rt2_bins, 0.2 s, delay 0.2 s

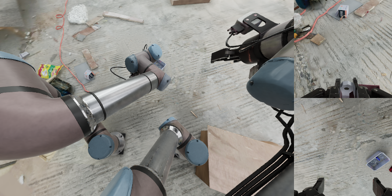R 378 -298 429, 49 -1 -87, -2 100 -2, 87. L 485 147 131, 8 55 -83, 98 -19 -4, 25. Camera 79 -3 754, 34 4 -94, 5 -100 -2

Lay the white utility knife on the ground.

0 128 128 128 128 128 128 1 132 133 155 128 128 128 255
